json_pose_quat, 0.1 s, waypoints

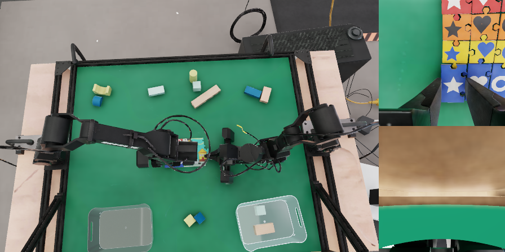R -25 -73 10, 11 90 -43, -99 12 0, 0. L -36 69 15, -1 0 -100, 0 -100 0, 22. Camera -204 -12 971, 29 0 -96, -5 -100 -1
{"right": {"position": [-0.025, -0.073, 0.010], "rotation": [0.400, -0.562, 0.631, 0.355], "gripper": 0.000}, "left": {"position": [-0.036, 0.069, 0.015], "rotation": [0.002, -1.000, -0.002, 0.003], "gripper": 0.022}}

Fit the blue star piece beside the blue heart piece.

{"right": {"position": [-0.024, -0.076, 0.004], "rotation": [0.393, -0.568, 0.635, 0.346]}, "left": {"position": [-0.037, 0.069, 0.016], "rotation": [0.002, -1.000, -0.002, 0.005], "gripper": 0.016}}
